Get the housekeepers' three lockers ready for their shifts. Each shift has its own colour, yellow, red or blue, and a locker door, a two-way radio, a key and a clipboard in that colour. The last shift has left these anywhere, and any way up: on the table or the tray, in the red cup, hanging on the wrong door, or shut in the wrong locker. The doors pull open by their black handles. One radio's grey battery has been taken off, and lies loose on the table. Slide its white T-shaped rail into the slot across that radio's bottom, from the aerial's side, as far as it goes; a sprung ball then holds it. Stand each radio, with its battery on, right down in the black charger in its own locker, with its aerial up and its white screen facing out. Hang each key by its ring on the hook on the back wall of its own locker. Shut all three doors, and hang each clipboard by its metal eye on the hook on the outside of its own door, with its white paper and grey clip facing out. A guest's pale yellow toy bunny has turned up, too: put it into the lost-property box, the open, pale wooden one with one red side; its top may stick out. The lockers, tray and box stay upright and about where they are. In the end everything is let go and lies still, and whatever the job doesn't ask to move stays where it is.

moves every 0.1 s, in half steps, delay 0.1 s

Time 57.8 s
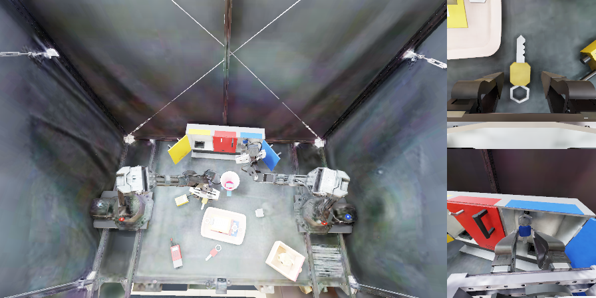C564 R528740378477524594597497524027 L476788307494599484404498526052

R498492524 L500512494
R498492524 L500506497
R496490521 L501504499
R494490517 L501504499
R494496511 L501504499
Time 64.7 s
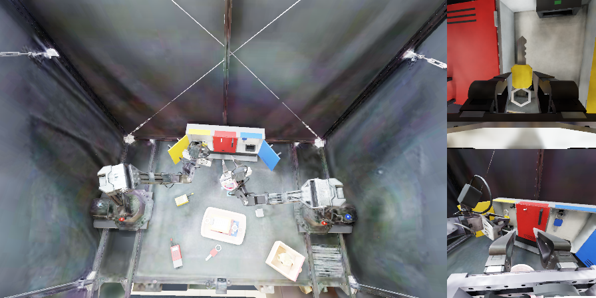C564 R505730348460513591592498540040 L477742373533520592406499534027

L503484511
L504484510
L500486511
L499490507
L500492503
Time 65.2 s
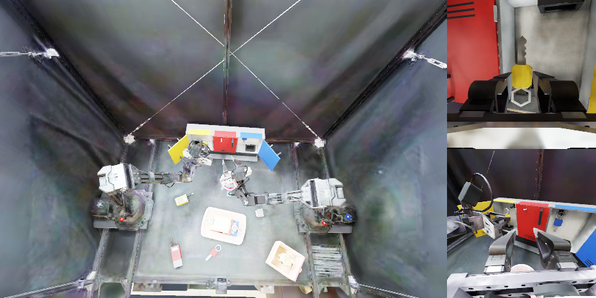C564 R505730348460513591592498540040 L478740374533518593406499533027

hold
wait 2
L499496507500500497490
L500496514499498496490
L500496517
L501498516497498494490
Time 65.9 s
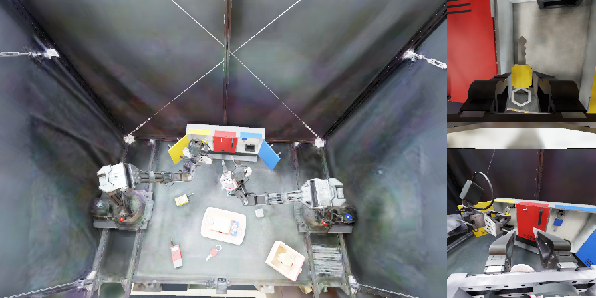C564 R505730348460513591592498540040 L478739376532518593405500533027

L500502514497498494490
L501502516
L500504511
L500508506
L501508501
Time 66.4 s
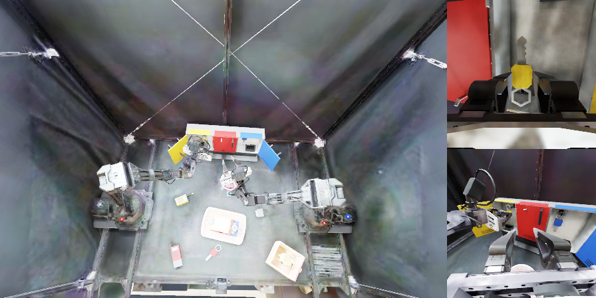C564 R505730348460513591592498540040 L477738379532517593405503532027

L503510500
L503508500
L500508500
L500508500
L500504500
hold
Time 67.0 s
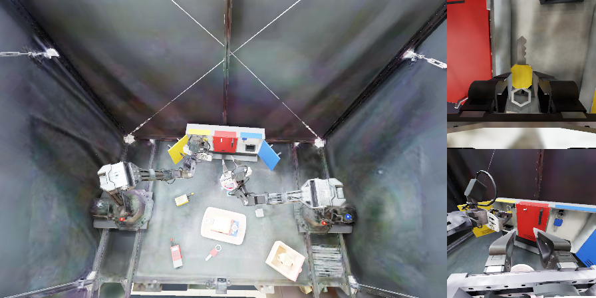C564 R505730348460513591592498540040 L478739379532518593405503532027

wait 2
L501502513
L503502525
L503502534
L501500533
L503500520
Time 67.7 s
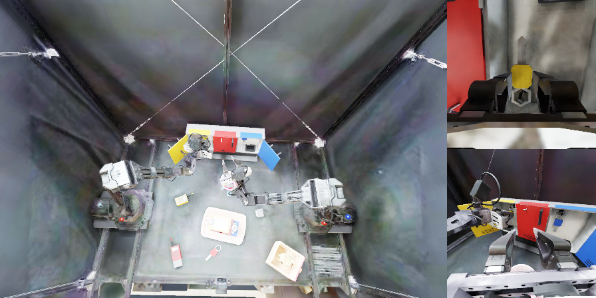C564 R505730348460513591592498540040 L478739384532518593405503532027

L503500514
L506500514
L501502516
L500504511
L501510504
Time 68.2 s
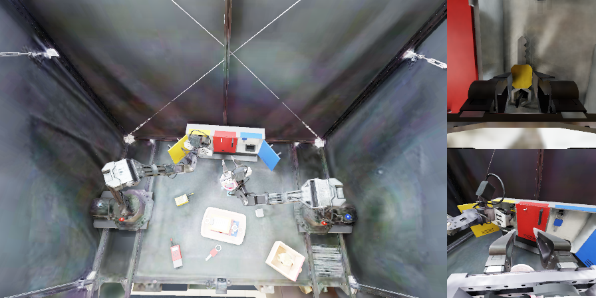C564 R505730348460513591592498540040 L478740387532518593405503532027

L503512500
L500510500
L501504499
hold
hold
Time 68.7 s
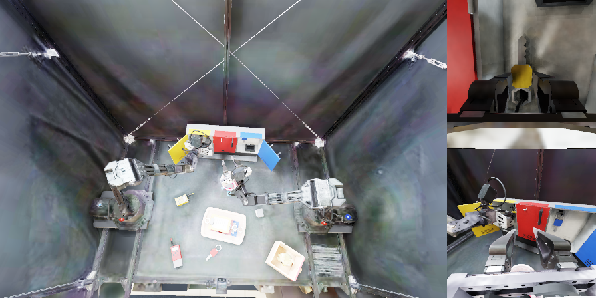C564 R505730348460513591592498540040 L478742387532518593405503532027

hold
R500496475494492489524 L497500500500500500514
R503490449489484477524 L497500500500500500514
R513490417482472465514 L499502499500500500511
R522494394476462456500
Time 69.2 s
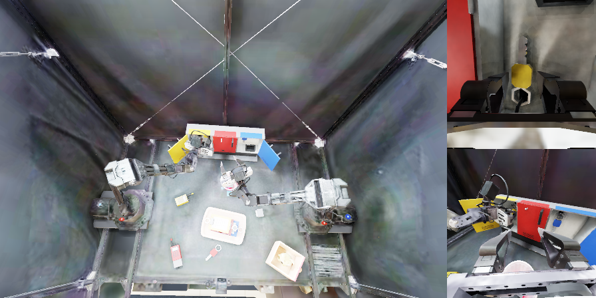C564 R506728341455526586586485550064 L478742387532518593405504532040

R538504390472458455500
R550512397471458456500
R561526409469460457500 L494498483
R568538416471462459500 L489496469
R573554426469462460500 L482486442
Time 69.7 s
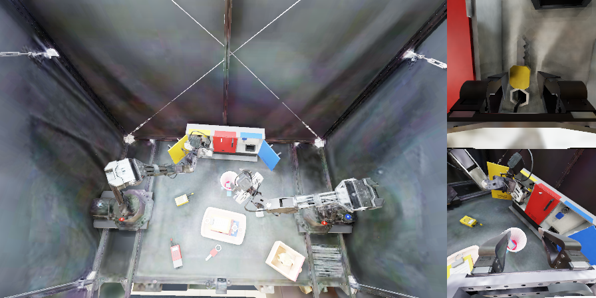C564 R517731322448558562558471576065 L476743385531519593405503531040

R575566428468464459500 L478474421
R577578433466464460500 L479506408489516506500
R581588437466466460500 L482542408474532514500
R578598440466466460500 L486572412463542520500
R577604438469466460500 L492582415460546520500
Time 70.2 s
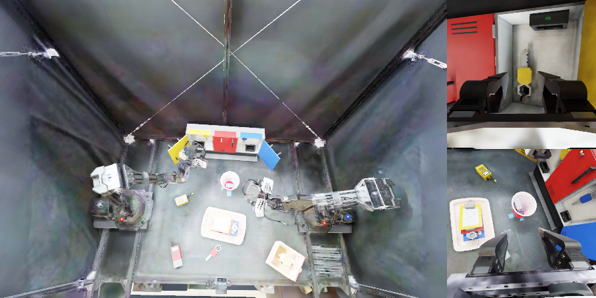C564 R534748308457585532524476594065 L473751365546536582412502548040

R575606437469464463500 L492584412457546519524
R577606435468462464500 L491582408457546522524
R571600438471462470500 L488574402457544525513
R568594441473464473500 L482570397457544528500
R550586454479474481500 L475560392457542531500
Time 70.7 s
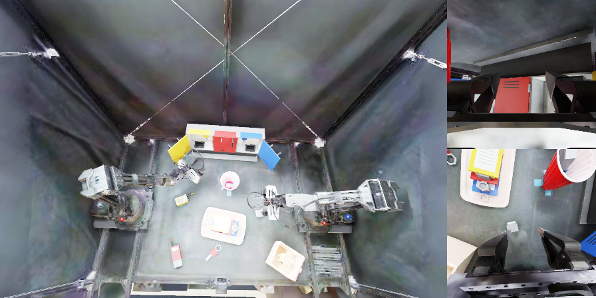C564 R548766296472596505490492599065 L472767346559564550430508571063

R534580463483484486500 L467556392457540536500
R519554479490494490500 L461544401463534539500
R511532489494500494500 L457534411467530538500
R510518493 L458520426480528537500
R509514494 L467508438484522532500
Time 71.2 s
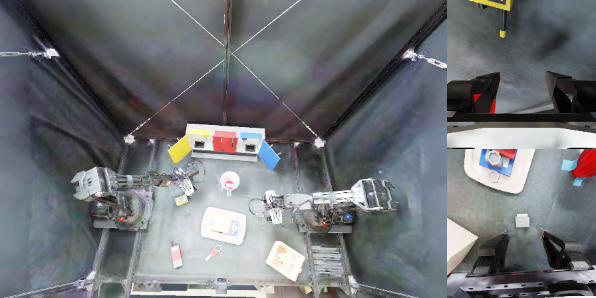C564 R551774292477597497483499598065 L463779325544589515446513583063

R509512494 L471498445487520530500
R507512496 L471492450488518531500
R507510496 L468486453491516531500
R504506499 L465482456493516532500
R503504500 L465474459496516532500
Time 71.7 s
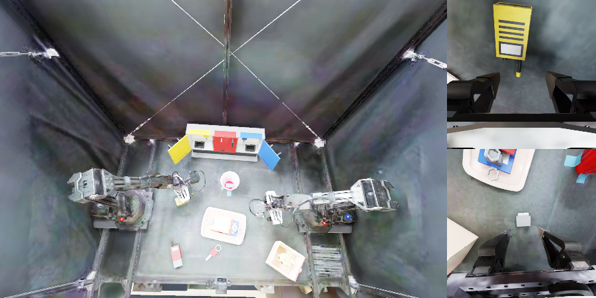C564 R552776291478597497483500599065 L453779313521598502454508588063

L462470462497514534500
L468480467501510530500
L472492474503508525500
L487498484501506513500
L500498492500504506500
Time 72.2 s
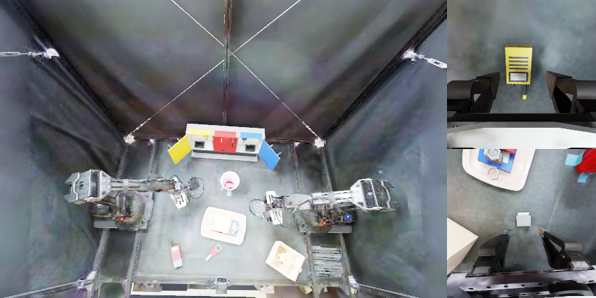C564 R552776291478597496483500599065 L445776307500600501459499591063

L504498496
L507498496
L507498496
L507498496
L504500496
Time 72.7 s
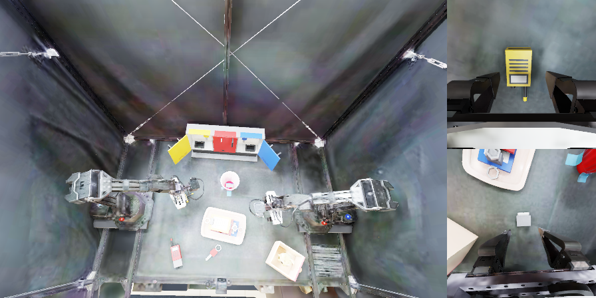C564 R552776291478597496483500599065 L445776307499600501460499592063

L504500496
hold
hold
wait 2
R496518499 L500518500
R490530499 L500532500
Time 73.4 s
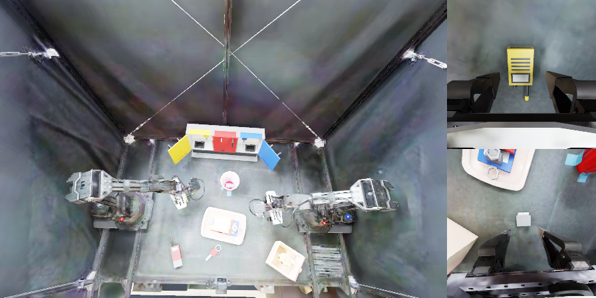C564 R552778291478597497483500599065 L446778307500600501460499592063

R489536497 L497536500
R489532497 L490536499
R490526496 L490532499
R494520494 L489528497
R494516494 L487524498
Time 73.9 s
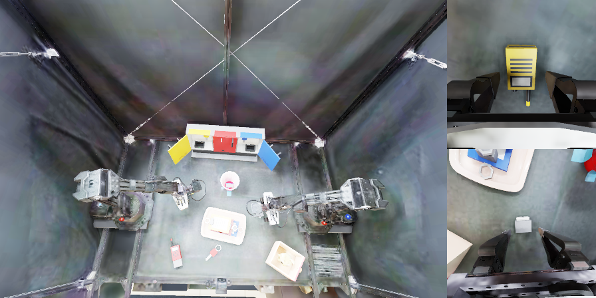C564 R550783292478597497484500599065 L447783307500600501460499592063

R497512494 L487518498
R497512494 L487518498
R497514494 L487520498
R497514494 L487520498
R499510493 L489514497
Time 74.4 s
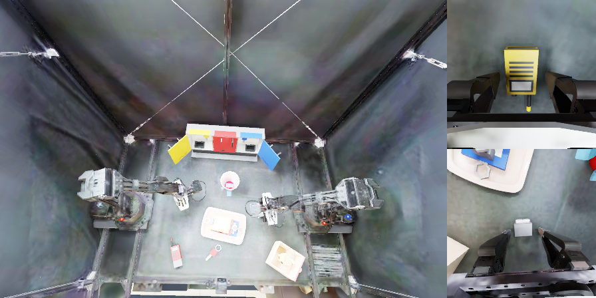C564 R549786292478597497484500599065 L447786307500600501460499592063

R500506494 L487510498
R500502494 L487506498
R500500494 L486506497
R500500494 L486506497
R500500494 L489504497
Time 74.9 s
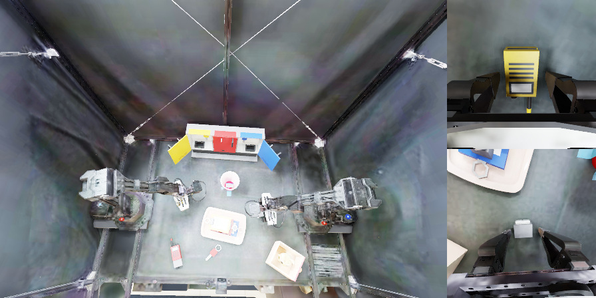C564 R549787292478597497484500599065 L447787307500600501460499592063

R501500496 L490504499
R501500496 L496502499
hold
hold
R500498500500500500460 L499500501500502500460
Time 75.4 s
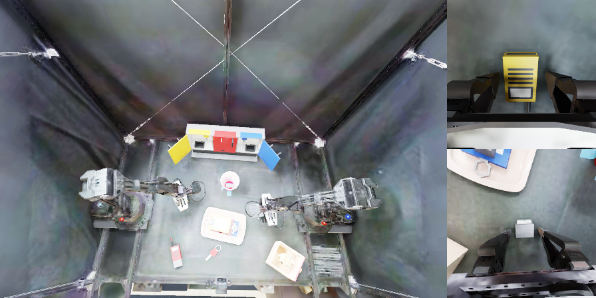C564 R549787291478598496483500599058 L446788307499600501460499592056

R499498501500498500460 L500500500500502500460
R500498500500500500460 L500500500500500500460
R500498500500500500462 L500498500501500499461
R499500501500500500462 L500500500500500500461
R499498501500500500462 L500500500500500500461
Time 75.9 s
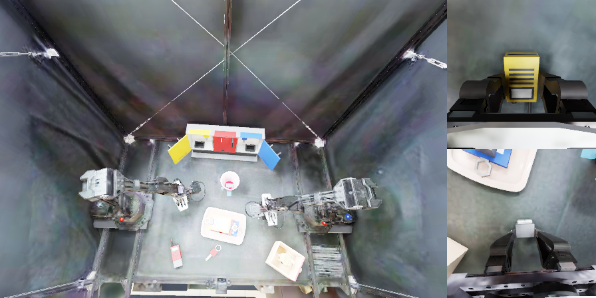C564 R549787291478598496483500598040 L446788307499600501460499592040

hold
hold
hold
hold
L500472500
L500444500
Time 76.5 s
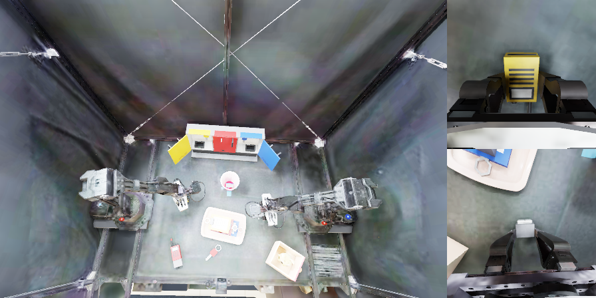C564 R549787291479598496483500598040 L445787306498600501460499592040

R497472500 L524430507504502487490
R497446500 L552430513509504475490
R479432498501502513490 L586442519513508459490
R463432500503504523490 L612452522516508445490
R435442500503506540490 L629448522519512436490
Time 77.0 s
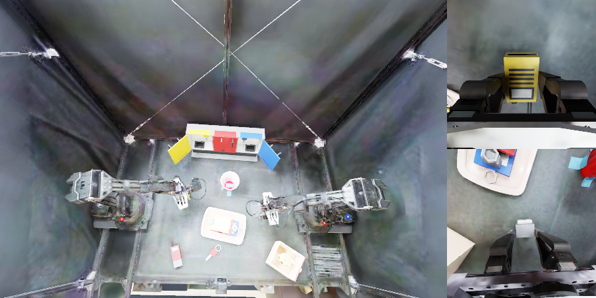C564 R545776291470595498484497599040 L458775309521597508464501593040

R415450499504506552490 L631438519519512434490
R404450499502506559490 L629422514519514434490
R409450502501506561490 L626410508517514432490
R414444509498506561490 L617398499515514432490
R418440514498508561490 L612388497515514432490
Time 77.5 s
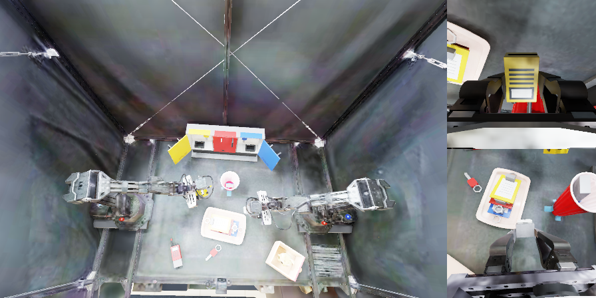C564 R524763292431572502492490599040 L483760311563576514474503597040

R423436519497504559490 L603378488515516432490
R428430526495504561490 L595370482515518432490
R433426538495504561490 L581360477513518431490
R439422543495504561490 L572356471512518429490
R443418551494504562490 L558348465512518429490
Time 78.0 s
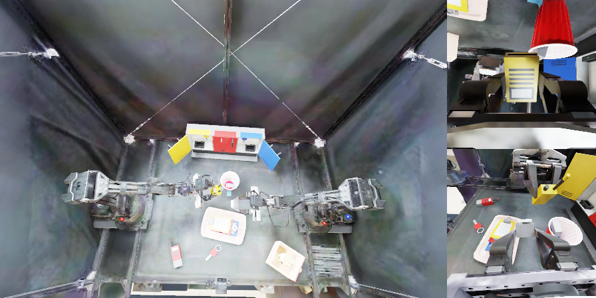C564 R509748297407538502498490600040 L498738307590542511486504599040

R444408558492502564490 L547346459510520431490
R454406565492500564490 L531360463509518438490
R461408572492500564490 L520374466507516445490
R473420566494498557490 L511414480504508465490
R481432561495498549490 L507446487502504482490
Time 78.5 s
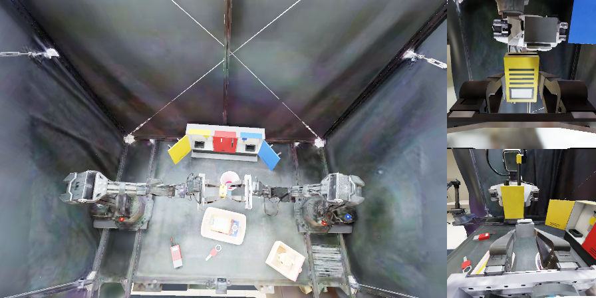C564 R499727311401489501501496600040 L504715300600504501499500600040

R491456525497498534490 L506466494501502490490
R497474491498500518490 L506470500500500492490
R499488482499500507490 L506470500500500492490
R499494484 L506472500501500493490
R501496496 L504478499501500493490
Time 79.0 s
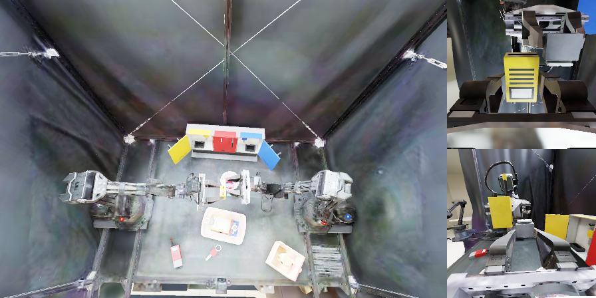C564 R498723311402479501501498600040 L505712300600501500500500600040

R501496501 L501484499
R503496500 L500492500
R501496501
hold
hold
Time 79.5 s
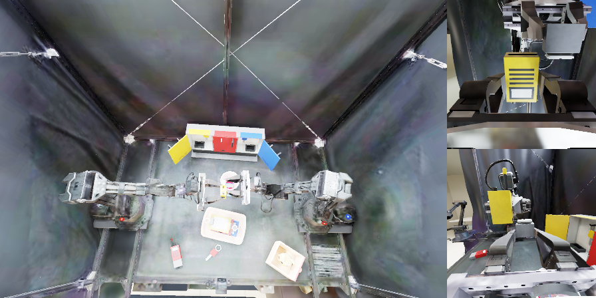C564 R498723312402478501502498600040 L505710299600500500500500600040

hold
hold
R500496497
R499494496499498499490
R500496497
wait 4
R499500496
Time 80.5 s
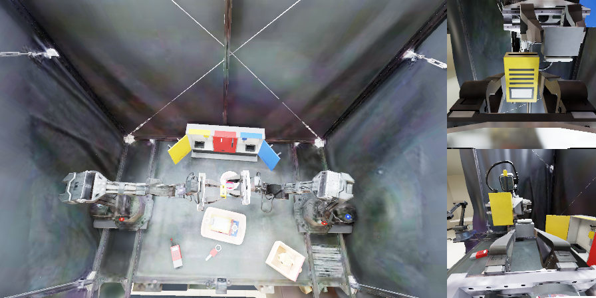C564 R498722311402479501501498600040 L505710299600500500500500600040

R499500490
R499500487
R499500484
R500500486
R500502486
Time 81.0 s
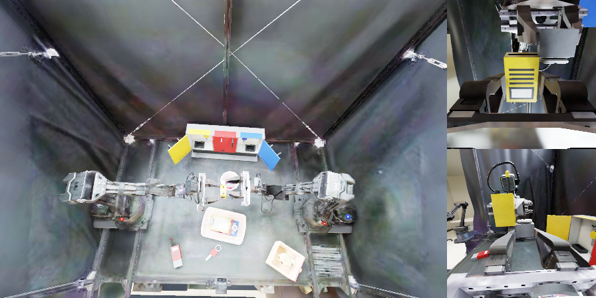C564 R498721310402478501501499600040 L505710299600500500500500600040

R502504482
R502502479
R500506483
R500504483 L500502503
R500504483 L500502503
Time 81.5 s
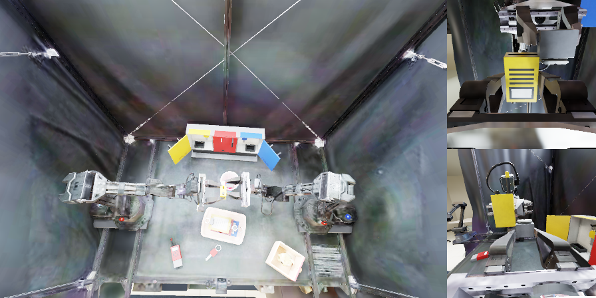C564 R498721309402478503503499600040 L505710299600500500500500600040

R502504484 L500502503
R502504484 L500502503
R499504484 L500502503
R499504484 L500502503
R500504486 L500502506
R499504487 L500502506
R500502489 L501500507
